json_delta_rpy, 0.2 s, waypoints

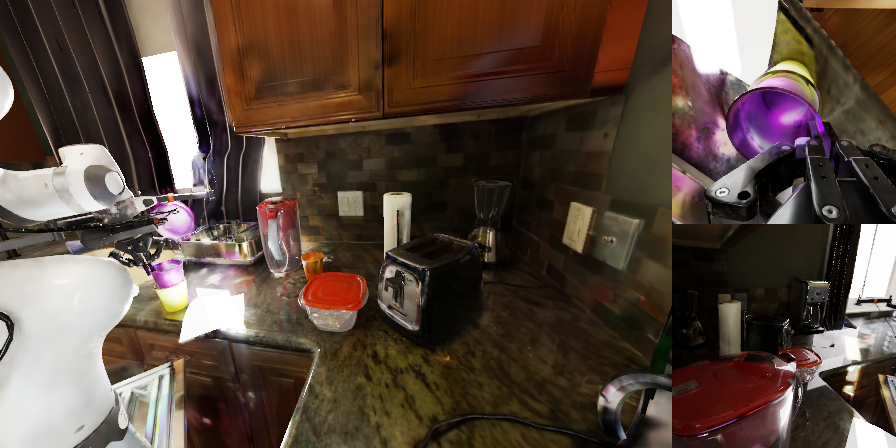R 70 393 139, 11 14 -98, -99 1 -11, 8. Camera 222 -421 426, 48 83 -29, 85 -52 -7

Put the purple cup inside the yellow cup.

{"arm": {"grip": 0.39}}
